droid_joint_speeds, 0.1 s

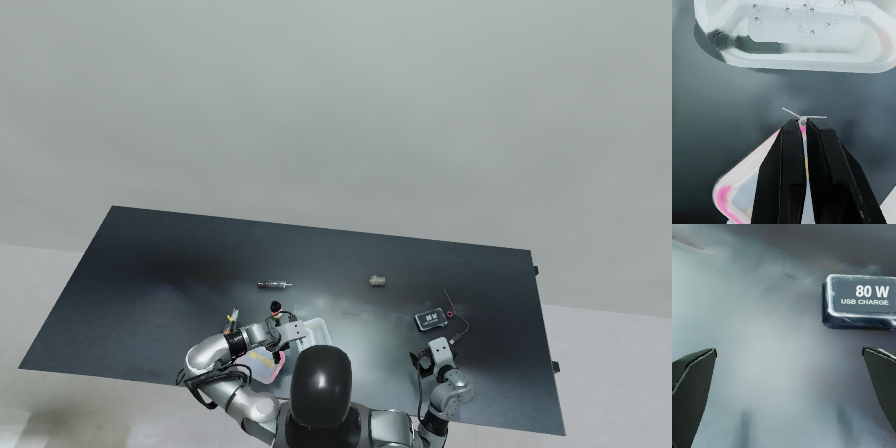R joints -7 -22 -41 -29 -15 51 81, 238 -275 107, 72 32 -62, 40 -92 -2, 82. L joints -87 79 -81 -28 -71 59 -16, 228 137 73, 10 -26 -96, -92 -39 1, 4. Camera -98 -9 1217, 57 2 -82, 7 -100 2

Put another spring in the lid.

[0.00, 0.00, 0.00, 0.00, 0.00, 0.00, 0.00, 0.00, 0.31, 0.52, -0.23, 0.10, 0.70, -0.81, -0.57, 0.99]
